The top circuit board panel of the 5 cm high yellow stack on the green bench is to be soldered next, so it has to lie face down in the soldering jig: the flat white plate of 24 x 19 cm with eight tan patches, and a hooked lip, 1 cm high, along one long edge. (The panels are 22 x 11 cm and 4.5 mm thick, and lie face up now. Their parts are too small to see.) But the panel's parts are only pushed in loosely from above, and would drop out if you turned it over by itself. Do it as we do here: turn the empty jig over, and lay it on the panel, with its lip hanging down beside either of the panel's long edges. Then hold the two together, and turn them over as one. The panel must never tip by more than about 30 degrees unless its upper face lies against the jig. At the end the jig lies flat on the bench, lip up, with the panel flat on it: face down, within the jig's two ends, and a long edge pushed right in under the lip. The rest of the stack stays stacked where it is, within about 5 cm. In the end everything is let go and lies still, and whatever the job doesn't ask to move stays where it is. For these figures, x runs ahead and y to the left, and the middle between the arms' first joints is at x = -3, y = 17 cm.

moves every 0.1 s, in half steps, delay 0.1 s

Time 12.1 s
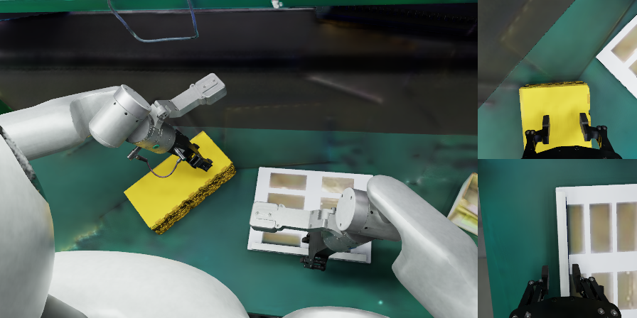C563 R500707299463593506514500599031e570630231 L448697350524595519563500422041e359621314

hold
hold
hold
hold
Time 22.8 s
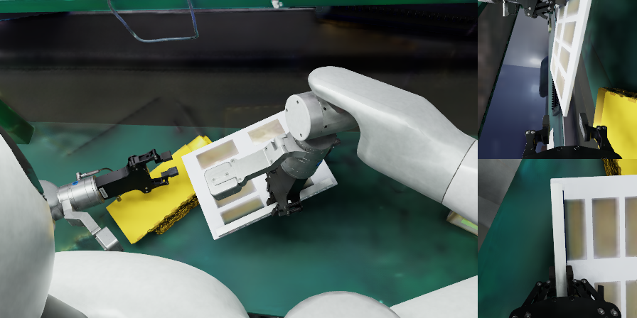C563 R488683313466593486461500592013e572609273 L438684340594508533498598482040e338613295

Re502476506 L508512492528522495500
Re502472508 L517510495522520496500
R503498505 L527508501518516497500
L536506503510508497500
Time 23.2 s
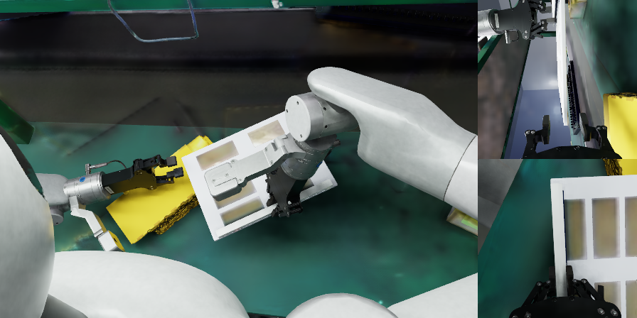C563 R488683313466593485461500592013e572607274 L442685339598500519500600500040e343617301

L534506504
L530504503
Re502478506 L525502502
Re500476506 L520502499
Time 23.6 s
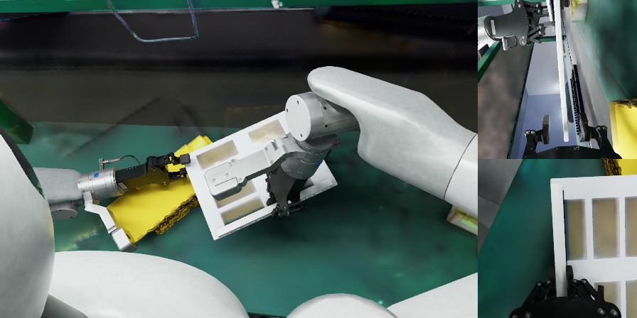C563 R487684312465593485461501592013e572606274 L448685341598500519500600501040e346619304

R503498503 L516502498
L516502500
L516502500
L516504500
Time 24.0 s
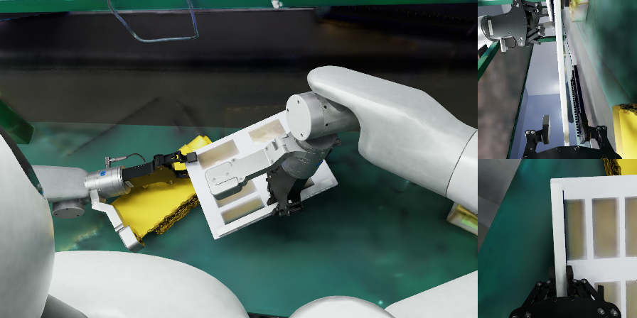C563 R488683313466593486461500592013e572604274 L450685341598500519500600501040e347620305

L514504498
Re499484504 L508504498500500500460
Re499484504 L501504498500500500460
L501502498500502500474
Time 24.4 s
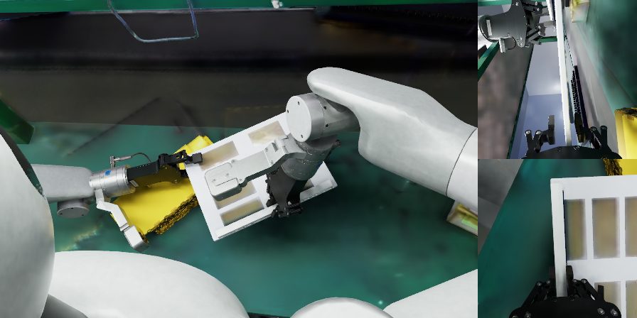C563 R488683313466593485461500592013e572603275 L452685341598500519500600501007e348621305

L501502498500502500494
L501502498500500500495
L501502498500500500495
L501502498500500500495
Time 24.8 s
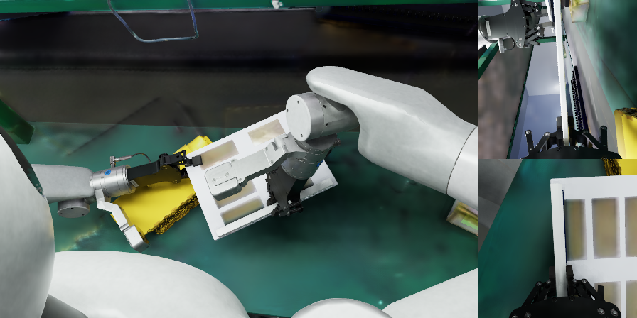C563 R488683313466593485461500592013e572602275 L452686341598500519500600501006e348621305

hold
hold
hold
hold
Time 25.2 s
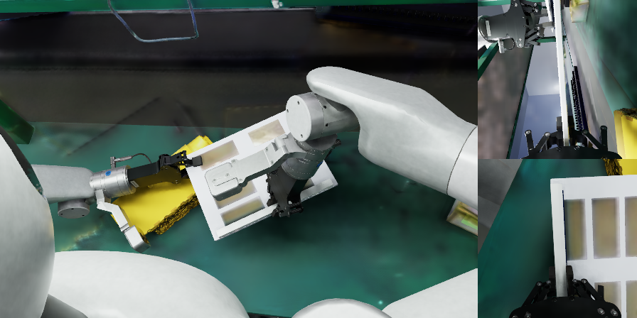C563 R488683313466593485461500592013e572602275 L452686341598500519500600501006e348621305

R498500501500500500523
R498500501500500500523
R500500500500500500518
R502500499500500500505
hold
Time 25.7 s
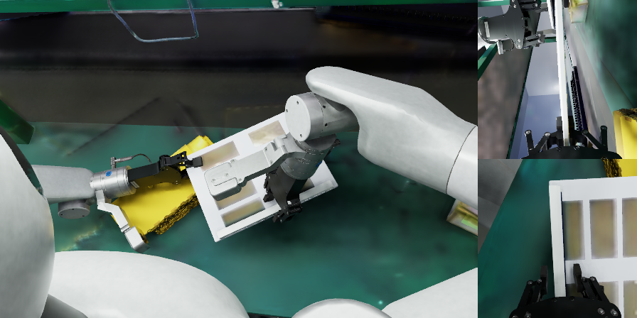C563 R487683313466593485461500592034e572602275 L452686341598500519500600501006e348621305

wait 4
R511474503
R524446506
R520452511502502501500
R533464506503512505500 L497498497482498496495
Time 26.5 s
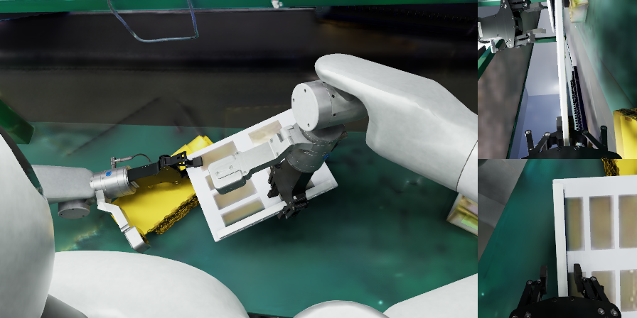C563 R491676314465593485462500592035e574600270 L452686341598500519500600501006e348621305

R549464498500518508500 L494498493467496494495
R564472493501526510500 L491502490466496495495
R570480490501530512500 L489504488466496495495
R547490492500522508500 L492504492481498497495
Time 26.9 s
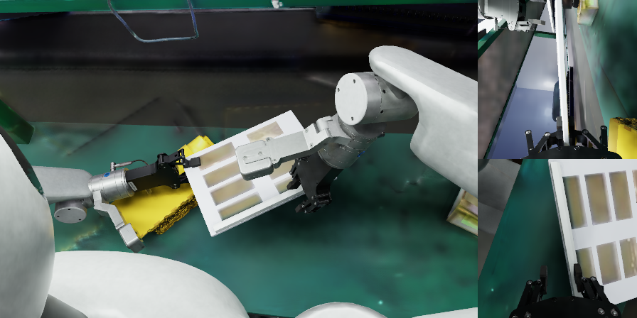C563 R502670312456590492477497597035e578598256 L451685340598500522505597476006e347621304

R547492492500522508500 L494504491480498495495
R557488487501526512500 L491502488469494494495
R546494492500522508500 L491504490479496497495
R547498492500522508500 L491504488478496495495
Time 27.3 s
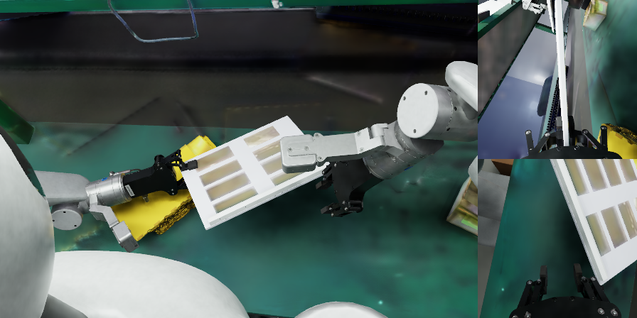C563 R510668311451587499490496599035e579597241 L450685338597500524509592463006e346621303

R559498487501526512500 L488504487469494492495
R547502490500520508500 L492504486480498495495
R547504490498522509500 L493504487480496495495
R559504487499528513500 L488502487469494494495
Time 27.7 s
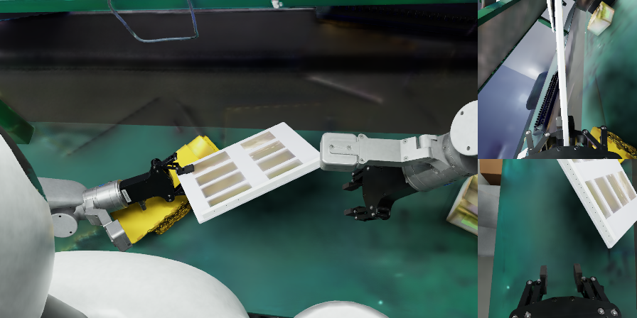C563 R520667309444582508507495600035e577595227 L448685337596499529517583447006e344621301

R549506489500520506500 L490504486480496495495
R546506488500520508500 L490502486482496494495
R559506487499526513500 L487502483471494491495
R549508489498522507500 L490502486480496495495
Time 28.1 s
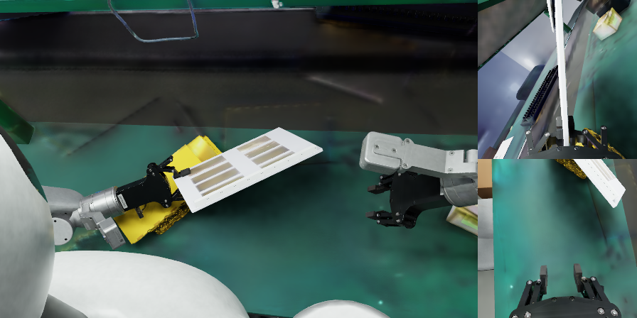C563 R532668307440578518524496597035e574594218 L446685334594500533524570433006e343620300

R546506488498522509500 L490504486480496493495
R559504487500526515500e486476471 L487502483470492489495
R549508489500520506500e489476482 L492504484480496495495
R547510483497520505500 L492504484480496493495
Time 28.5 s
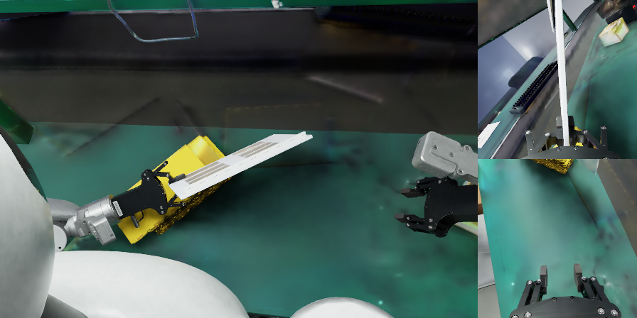C563 R541669305439574528538497592035e572592212 L444686332593500536530558424006e341620298

R558506485499526513500 L485502483470492489495e486504479
R546508488498520509500 L489504482480496495495e486504479
R517506494499508502500 L490500484481494492495
Re501486504 L487500483472490487495
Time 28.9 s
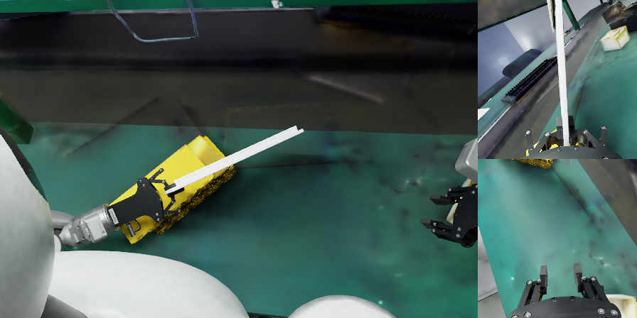C563 R549669303439571535549500587035e570590210 L442686330591501541536545418006e340620295

Re502484506 L483504475467490484495
R499504496 L483504474467492484495
L483504474467492486495
L483502475469492485495e487504474
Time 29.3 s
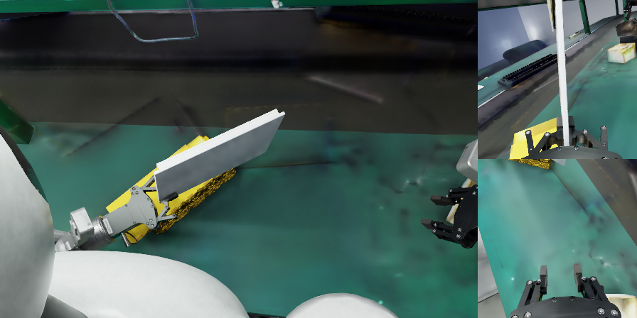C563 R549669303439571535549500587035e570588210 L439686326588501548547520414006e339621293

L485502475469490483495e487508472
L483500475470488481495
L485500473470490481495
L485504473468492481495
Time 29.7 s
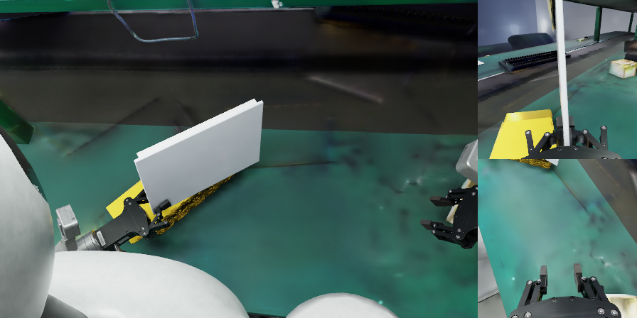C563 R549670303438571535549500587035e570588210 L435686322583501556556490418006e337622289

Re502486506 L485502473470492481495
Re502486508 L485500475472492480495e490508471
R500504494 L487500474472492478495e490510470
L481500476472488478495
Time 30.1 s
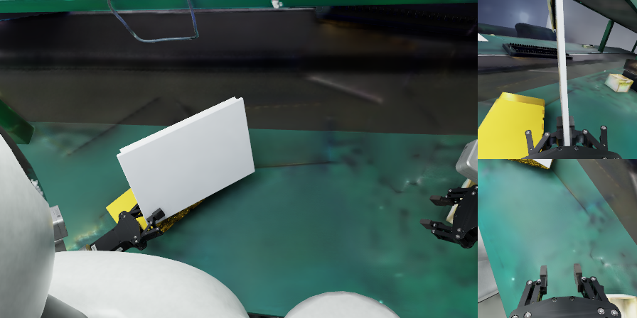C563 R549669303438571535549500587035e570587211 L431687318579503562558464427006e335623285

L487498474472490478495
L486498477473490476495
L486498477473490476495
L484500477474490478495
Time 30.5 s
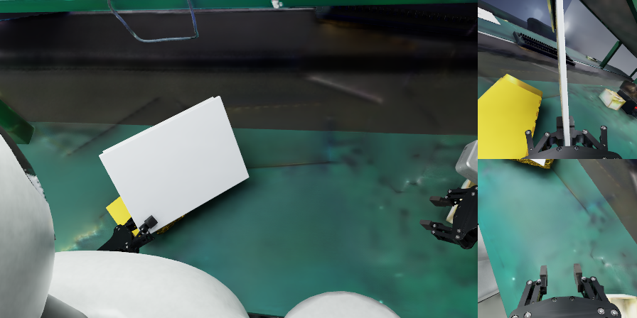C563 R549670303438571535549500587035e570586211 L428687314574503568556440442006e333624278

L486498479474492478495
L487498481475492476495
L489496480477492475495e493502465
Re502490508 L491498480475492476495e492500461
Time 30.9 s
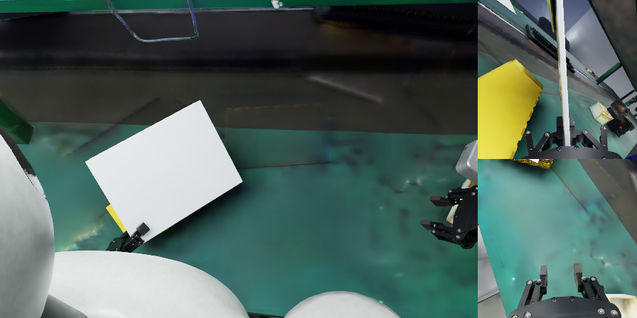C563 R549669303438571535549500587035e570586211 L425688310570504572546421460006e332625273

Re502488508 L487498481475490476495
R499504496 L489498480475492476495
L492498484474492474495
L492496486477492475495
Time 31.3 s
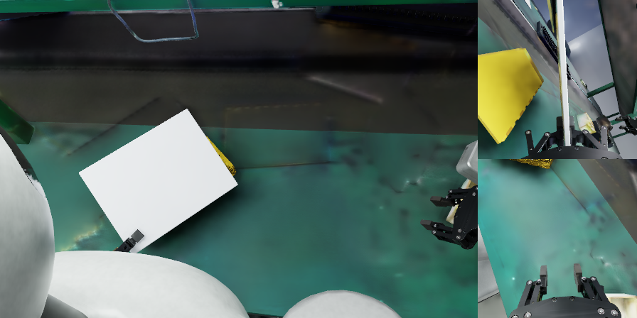C563 R549669303438571535549500587035e570585212 L423688307565507576533408481006e331625268

L496494491488496485495
L496496491488496485495
L494496491481494476495e496496476
L493496489476494473495e495494472
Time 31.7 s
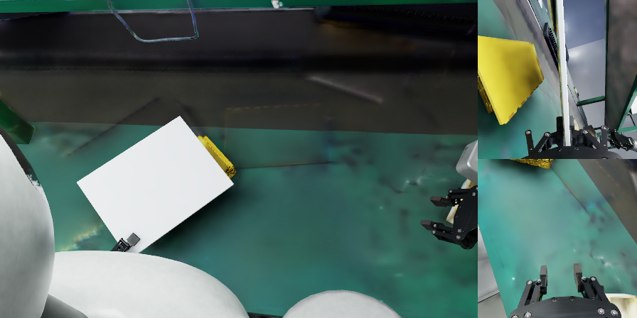C563 R549669303438571535549500587035e570585212 L422688306563508577519402495006e331624265

L491498488476494473495
L496496493488496485495
L499496498
L500496500
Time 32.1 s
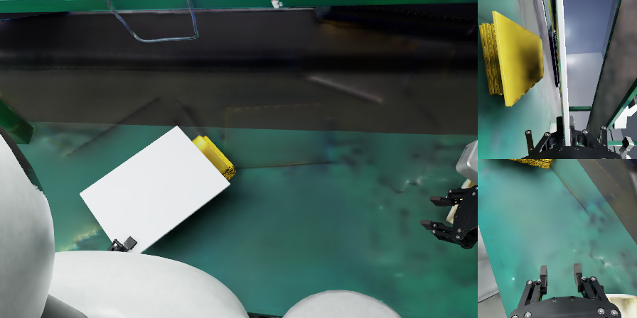C563 R549669303438571535549500587035e570585212 L420688304561510579508400506006e330624263

hold
L500496500
L500496500
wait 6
L499518502
L499538504
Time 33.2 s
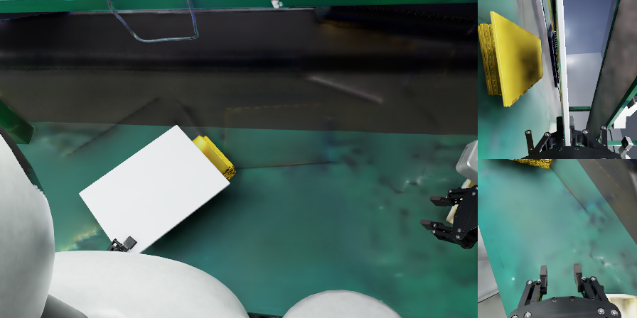C563 R549669303438571535549500587035e570585212 L420689304561509579507400505006e331625262

L499550504
L500548506e516534473
L499534504e511524470
L496526499
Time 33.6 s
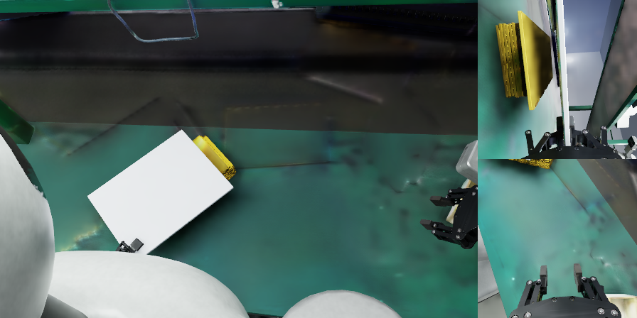C563 R549669303438571535549500587035e570585212 L420697306561508579507400505006e333630260

L499516498
L502510499
L502506499500500500540e502504483
L500502500500500500540e502502483
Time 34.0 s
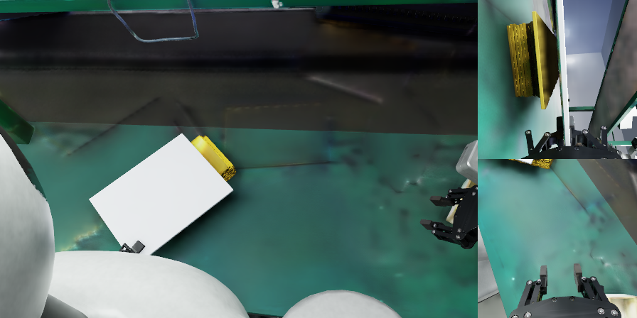C563 R549669303438571535549500587035e570585212 L421699305562508578507400504014e333631258

L496506499498498501540
L499506498498500501530
L499506498498500501517
L500504500500500500507
